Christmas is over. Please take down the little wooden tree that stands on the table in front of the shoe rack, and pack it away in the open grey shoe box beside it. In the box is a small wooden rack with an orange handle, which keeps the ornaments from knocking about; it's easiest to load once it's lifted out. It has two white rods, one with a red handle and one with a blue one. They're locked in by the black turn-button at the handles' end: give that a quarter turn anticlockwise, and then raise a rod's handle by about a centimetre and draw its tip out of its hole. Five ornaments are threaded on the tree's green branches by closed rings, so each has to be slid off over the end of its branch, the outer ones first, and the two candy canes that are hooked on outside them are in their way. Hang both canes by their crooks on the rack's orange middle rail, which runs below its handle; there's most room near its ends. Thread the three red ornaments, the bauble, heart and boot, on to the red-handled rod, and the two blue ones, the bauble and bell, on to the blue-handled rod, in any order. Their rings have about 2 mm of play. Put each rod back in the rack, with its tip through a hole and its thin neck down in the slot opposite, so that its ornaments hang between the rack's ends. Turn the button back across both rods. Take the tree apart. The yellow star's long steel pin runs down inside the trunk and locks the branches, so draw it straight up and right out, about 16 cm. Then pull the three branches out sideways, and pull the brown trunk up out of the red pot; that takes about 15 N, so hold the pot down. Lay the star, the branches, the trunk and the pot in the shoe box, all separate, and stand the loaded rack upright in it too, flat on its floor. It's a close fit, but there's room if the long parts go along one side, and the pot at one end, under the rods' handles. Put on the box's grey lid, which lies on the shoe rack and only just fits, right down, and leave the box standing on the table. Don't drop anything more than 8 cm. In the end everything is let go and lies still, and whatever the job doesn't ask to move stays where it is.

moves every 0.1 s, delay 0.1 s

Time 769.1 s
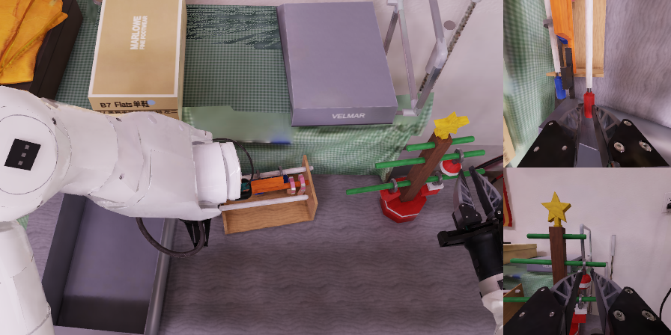C564 R583699340486501599599500514020e619631241 L473722336489597519513521403016e443594297

L500499501
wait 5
R497501508 L500485501
R494501516 L500472501
R494498518 L499466502
R496498517 L496468500501500498490
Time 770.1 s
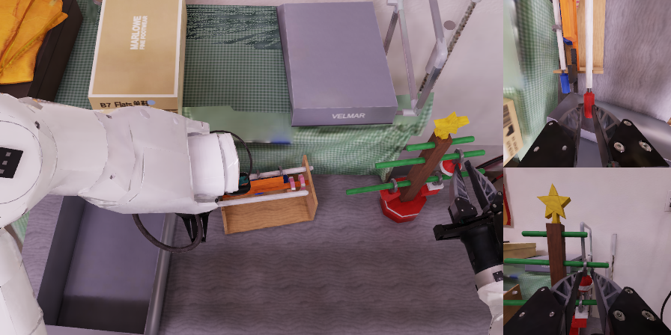C564 R582699345485502599599500515020e619634241 L473714335489598519513520403016e439590293

R498499512 L486475496502500494490
R498498509 L477481493503500491490
R499499504501501500480 L483490493501499494490
R499499502501501500480 L494495498
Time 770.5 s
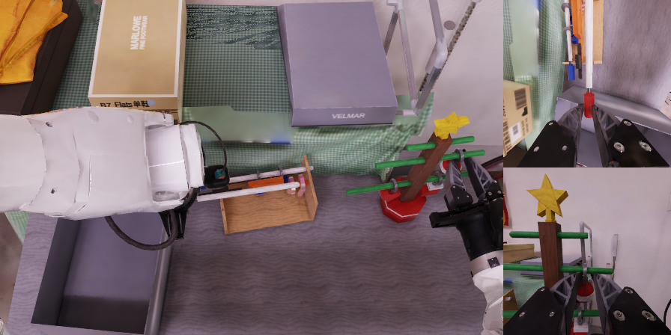C564 R581699348486501599599500514010e619637241 L467706333497598521514521403016e431585286

R499500501500500500491
R499500500500500500492
R500500500500500500492
hold
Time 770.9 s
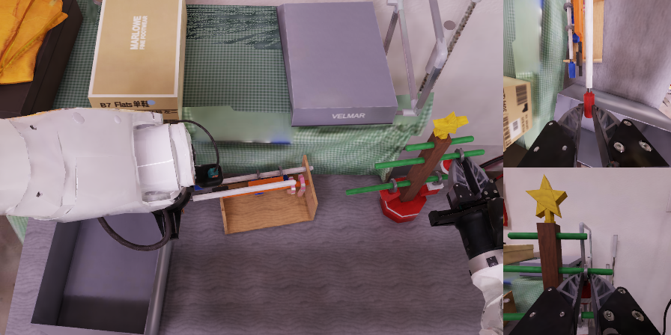C564 R581699348486500599599500514009e619638241 L467706334498598521515521403016e429585284

hold
R507500502
R514500503
R523500504
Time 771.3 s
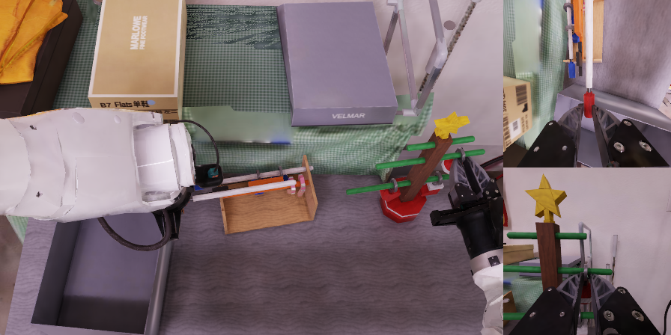C564 R584699349486501599599501514009e619637241 L467706333498598521515521403016e429585284

R526500504
R527501502
R526502499
R517502483
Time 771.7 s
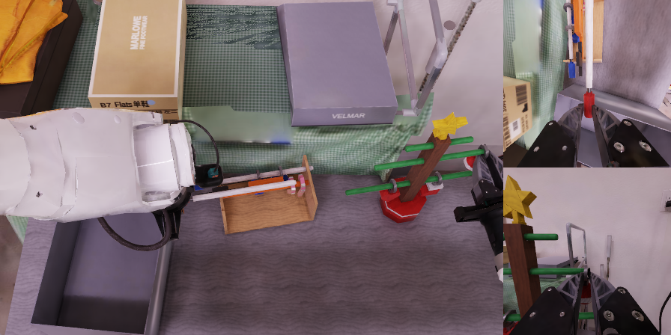C564 R594699349486500599599501514009e619633241 L467706333498598521515521403016e429585284

R509502469
R502504464
R486505475e500498489
R472503487
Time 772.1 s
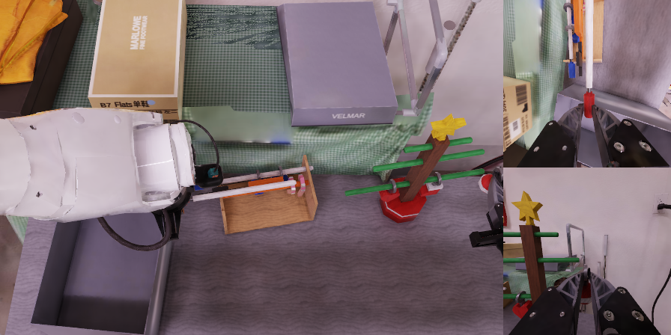C564 R594700338487501599599499514009e618630240 L467706334498598521515521403016e429585284

R463503492
R463505492
R462505492
R462504493
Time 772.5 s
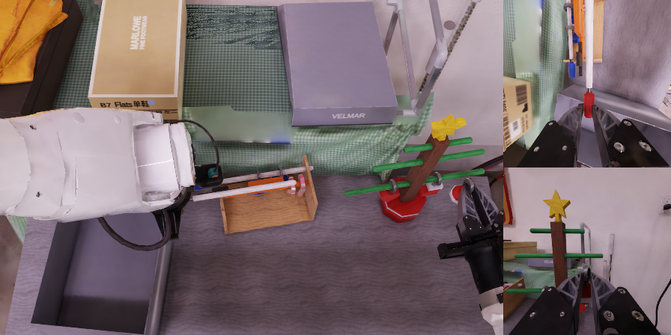C564 R580702336487501599599499514009e619634239 L467706334498598521515521403016e429585284

R475502496
R475502496
R469503494
R461504493
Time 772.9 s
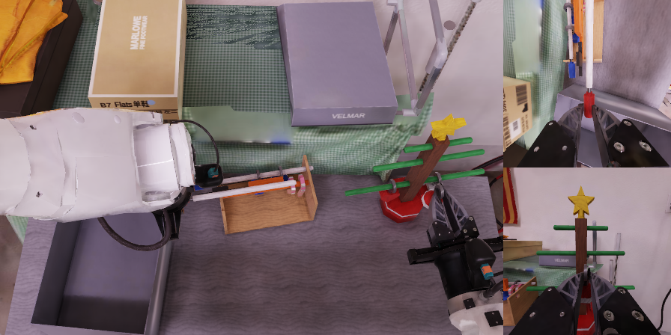C564 R569703334486500599599499514009e619641240 L467706334498598521515521403016e429585284

R475503495
R475503495
R469505494
R461505492
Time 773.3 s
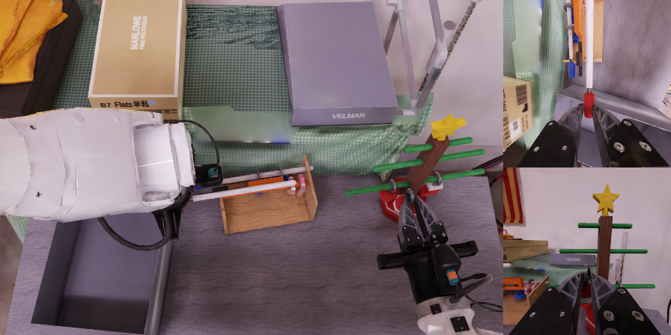C564 R557704333486500599599499514009e618650240 L467706334498598521515521403016e429585284

R475503494
R475503494
R469504494
R461505492
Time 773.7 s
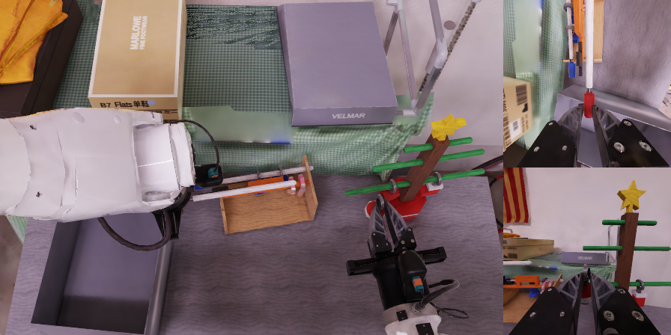C564 R546706331486501599599499514009e616660241 L467706334498598521515521403016e429585284

R475503494
R476502502e490521508
R471502509e486527512
R467501511
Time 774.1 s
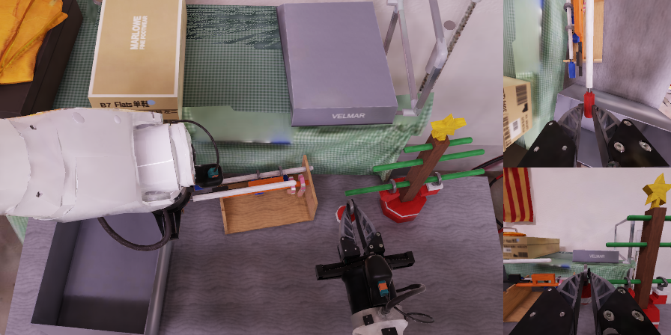C564 R534707332486501599599499514009e611671243 L467706334498598521515521403016e429585284

R476501513
R483500514
R487498513
R490498511
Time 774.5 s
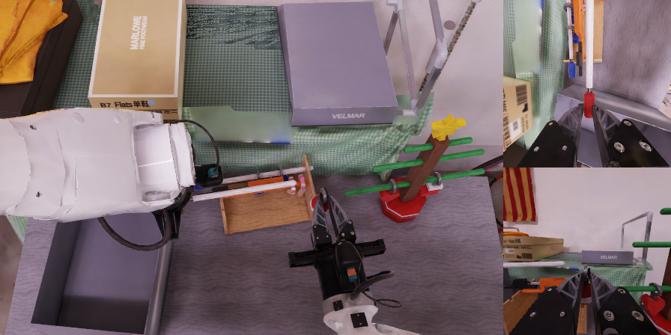C564 R527708337486501599599500514009e606680247 L467706334498598521515521403016e429585284

R492499509
R494499508
R494499507
R495499506
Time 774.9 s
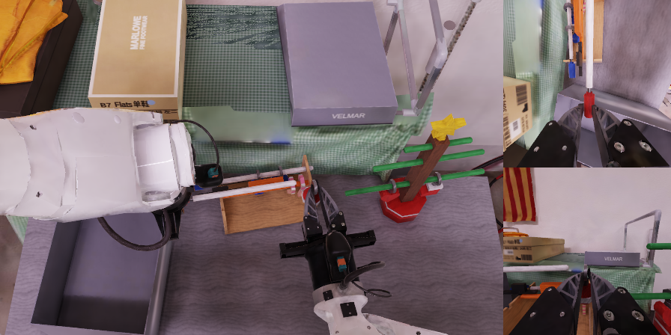C564 R524708340486501599599500514009e603682249 L467706334498598521515521403016e429585284

R495499506
R495499506
R496499504
R498499502
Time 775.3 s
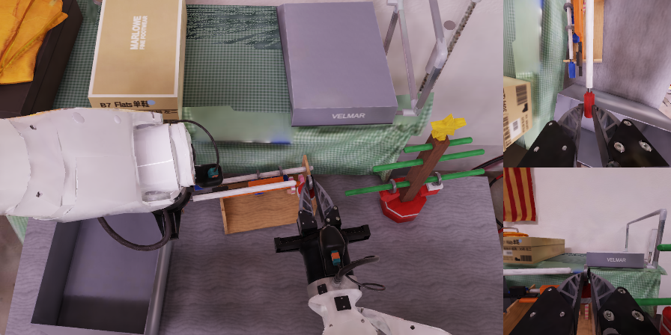C564 R522708342486501599599500514009e602684250 L467706334498598521515521403016e429585284

hold
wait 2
L503501501
L506501501
L508502501
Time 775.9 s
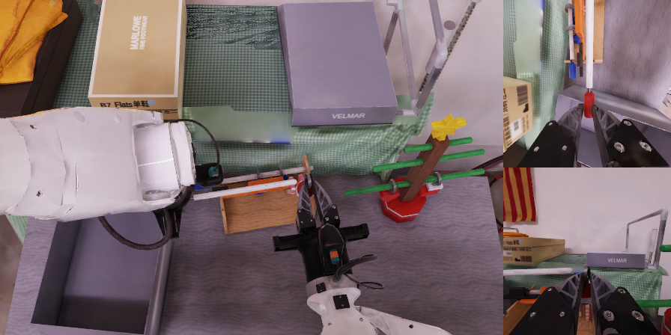C564 R522707342486501599599500514009e602684250 L468706334498598521515521403016e430585285

L507502501
L507502501
L507502500
L507502500
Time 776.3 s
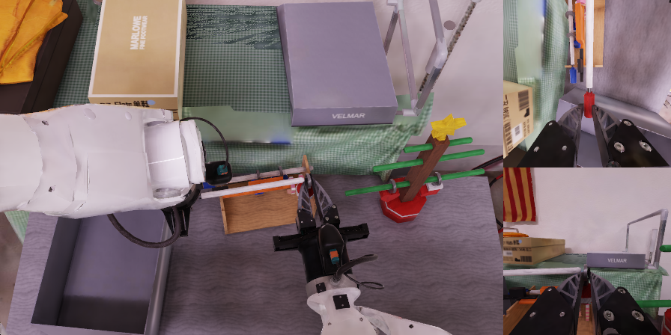C564 R522707342486501599599500514009e602684250 L471706335498598521515521403016e432585286

L507501500
L507501500
L508501501
L508501501
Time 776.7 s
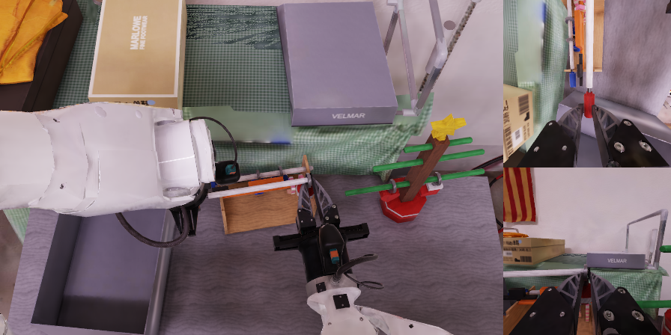C564 R522707342486500599599500514009e602684250 L473706335498598521515521403016e433585287

L507501501
L504501500
L502501500
hold
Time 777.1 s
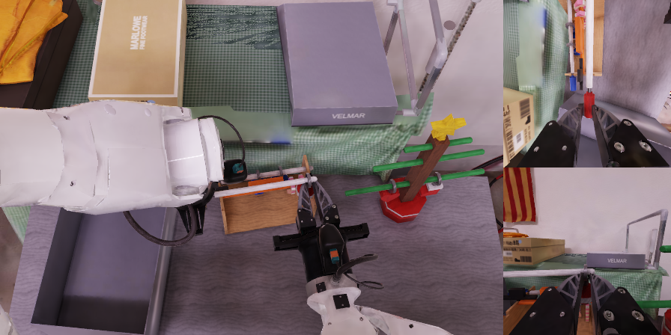C564 R522707342486500599599500514009e602684250 L475706335498598521515521403016e435586288

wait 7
L510500502
L520500503
L526500505
L526500505
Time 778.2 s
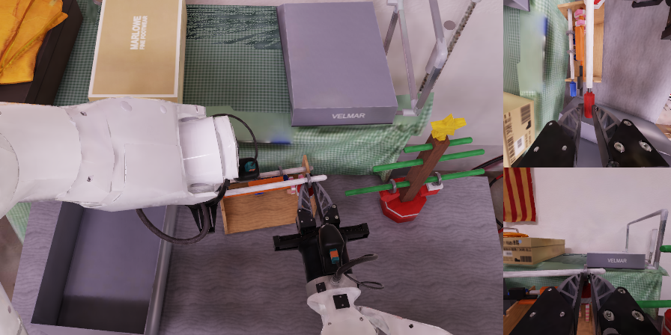C564 R522707342486501599599500514009e602684250 L482706336498598521515521403016e439586290

L525500505
L525500504
L525500505
L526500505
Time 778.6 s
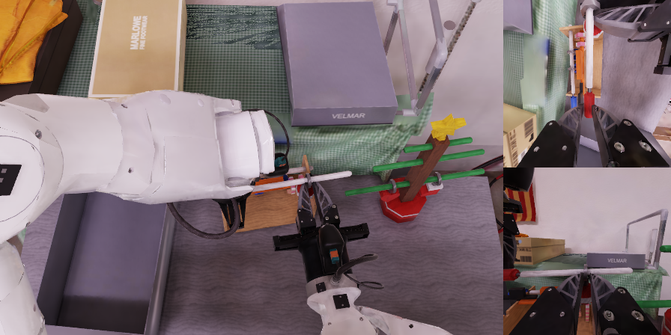C564 R522707342486501599599500514009e602684250 L492706338498598521515521403016e447588292

L526500505e527502502
L526500505e528501500
R500500500500499500514 L515500503
R500500500500499500512 L505500501
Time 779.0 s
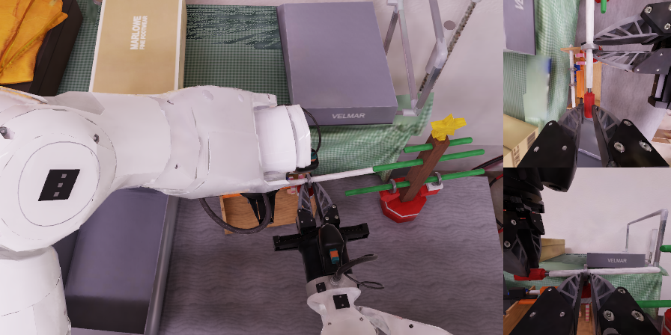C564 R522707342485501599599500515011e602684250 L501706339498598521515521403016e454589293

R501500500500500500509
R501499500
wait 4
R503500487
R506500473
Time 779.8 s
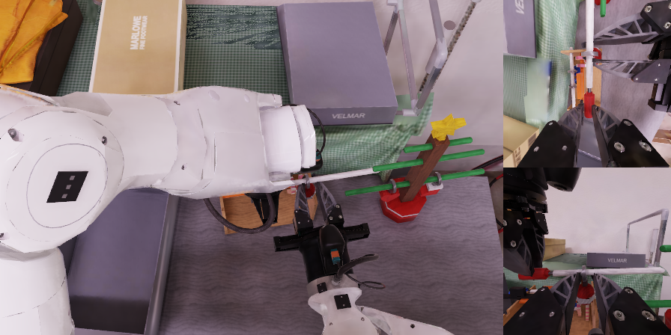C564 R523707341486500599599500514020e604682249 L501706339498598521515521403016e455589292

R518504472 L491500499
R529505480 L482500497
R529504487 L481498498e492492492
R528509495500500499523 L483497498e492492492
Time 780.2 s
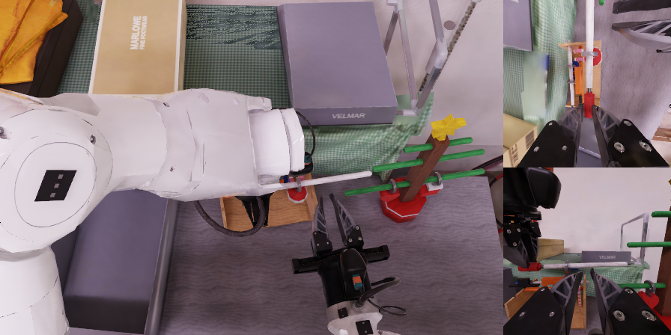C564 R532708332486500599599500514020e609675245 L496707338498598521514521403016e453588292

R530513502500500499523 L481498497
R532516505499501498514 L481498497
R532515506 L481498498
R533516507 L481498498
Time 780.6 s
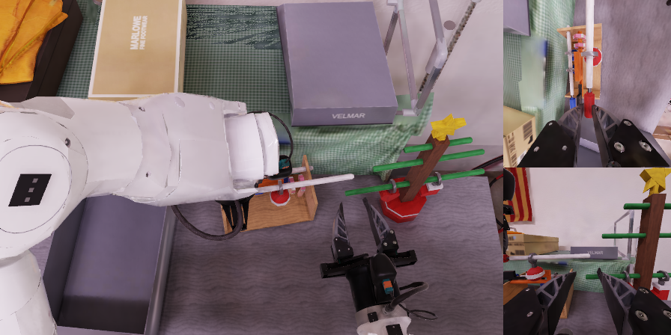C564 R543712333486501599599501514043e613668243 L489707337497598521514521403016e449586290

R533517508 L482498497
R533516508 L482498497
R534516508 L481498497
R532515508 L482498497
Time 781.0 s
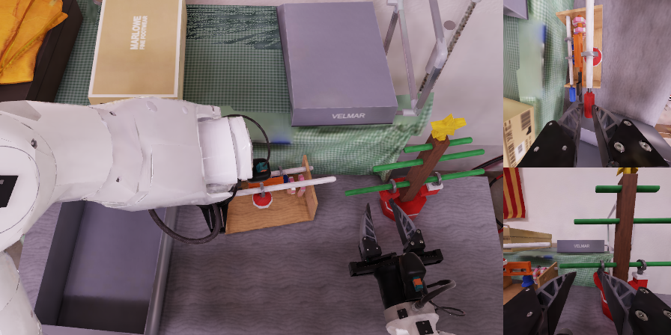C564 R556719335486501599599501514043e615663242 L481707335497598521514521403016e444584288

R520509505 L490498499
R508503502 L488498498
L484498497
L482498497
